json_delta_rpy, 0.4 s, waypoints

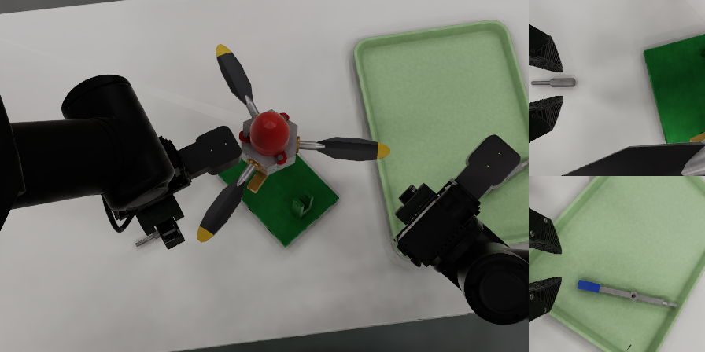R 374 -211 72, 28 -22 -93, -75 -65 -7, 29. L 400 177 51, -1 0 -100, -92 -38 1, 30. Camera 151 55 1082, 28 -3 -96, -10 -99 0

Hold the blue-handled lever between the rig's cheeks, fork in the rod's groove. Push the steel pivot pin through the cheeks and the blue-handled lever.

{"right": {"position": {"x": 2.4, "y": -33.3, "z": -14.3}, "rotation": {"roll": -8.3, "pitch": -1.6, "yaw": -9.7}}, "left": {"position": {"x": 0.2, "y": 0.6, "z": -0.2}, "rotation": {"roll": 0.0, "pitch": -0.1, "yaw": 0.1}}}
